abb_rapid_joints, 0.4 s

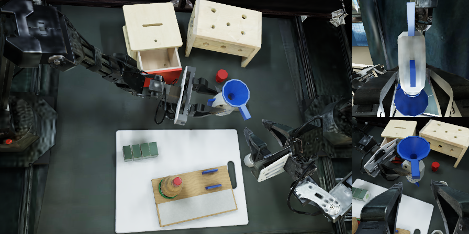R joints 40 8 12 -62 97 117, -68 -99 248, 85 35 -40, 38 -92 -1, 41. L joints 15 21 38 30 -63 166, 23 -53 166, -22 -97 0, 97 -22 0, 33. Camera -252 200 863, 32 -18 -93, -6 -98 17
T_ROB_R: MoveAbsJ [40.3,8.5,11.7,-61.9,97.3,117.0], vmax, fine, tool0;
T_ROB_R: g_MoveTo 41.2;
T_ROB_L: MoveAbsJ [14.5,20.7,37.5,30.2,-63.4,165.7], vmax, fine, tool0;
T_ROB_L: g_MoveTo 32.8;

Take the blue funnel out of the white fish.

T_ROB_R: MoveAbsJ [35.9,7.5,15.4,-63.8,92.4,116.8], vmax, fine, tool0;
T_ROB_R: g_MoveTo 40.3;
T_ROB_L: g_MoveTo 20.6;
